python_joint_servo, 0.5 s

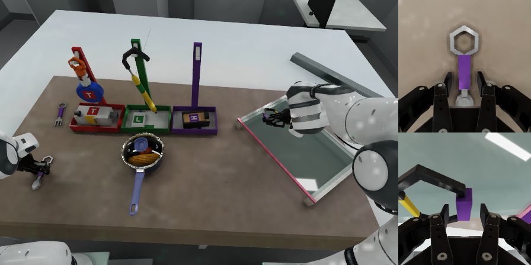R joints 0 15 1 -123 76 155 82, 657 -355 76, 49 41 -77, -57 82 7, 48. L joints 6 -9 24 -158 1 156 32, 341 628 11, 8 0 -100, 3 -100 0, 45. Camera 5 0 851, 57 -2 -82, 4 -100 5
right.servo_j([0.000, 0.268, 0.020, -2.147, 1.320, 2.710, 1.425])
right.gripper.move(0.048)
left.servo_j([0.113, -0.155, 0.423, -2.764, 0.010, 2.718, 0.552])
left.gripper.move(0.045)

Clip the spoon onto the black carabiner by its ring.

right.servo_j([-0.007, 0.255, 0.024, -2.157, 1.323, 2.707, 1.420])
left.servo_j([0.114, -0.145, 0.422, -2.767, 0.014, 2.725, 0.548])
left.gripper.move(0.044)
